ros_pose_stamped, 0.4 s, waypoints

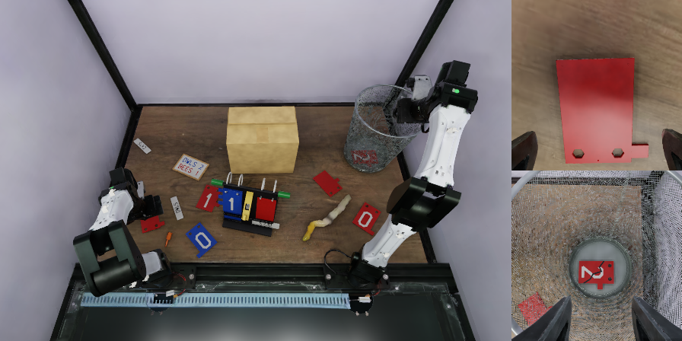R 420 -438 310, 59 2 -81, 1 -100 -1, 42. L 205 396 44, 19 6 -98, 34 -94 0, 85. Camera -172 3 959, 52 1 -86, 0 -100 -1
right_pose: {position: {x: 0.4205, y: -0.4378, z: 0.3104}, orientation: {x: -0.950, y: -0.004, z: -0.311, w: 0.008}}
right_gripper: {position: 0.0423}
left_pose: {position: {x: 0.2046, y: 0.3961, z: 0.0441}, orientation: {x: -0.980, y: -0.170, z: -0.099, w: 0.016}}
left_gripper: {position: 0.0854}

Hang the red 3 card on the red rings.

right_pose: {position: {x: 0.4200, y: -0.4376, z: 0.3100}, orientation: {x: -0.951, y: -0.004, z: -0.310, w: 0.008}}
right_gripper: {position: 0.0424}
left_pose: {position: {x: 0.2036, y: 0.3981, z: 0.0237}, orientation: {x: -0.980, y: -0.173, z: -0.099, w: 0.016}}
left_gripper: {position: 0.0863}
